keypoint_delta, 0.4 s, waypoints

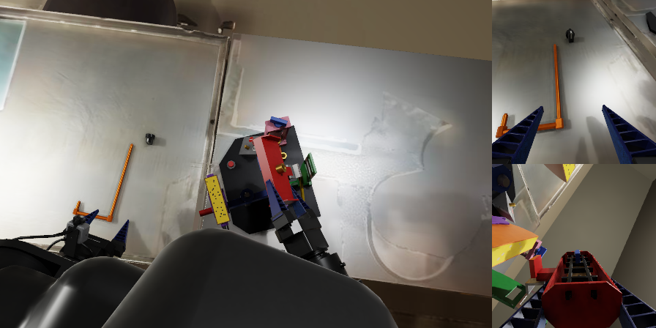R 64 724 139, -44 15 88, -55 -83 -14, 70. L -343 942 97, 27 54 80, 95 -1 -32, 83. Camera 973, 0 97 25, 100 0 0

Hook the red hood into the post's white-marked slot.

R500500500478466494522533505 L486531474481496523465489500
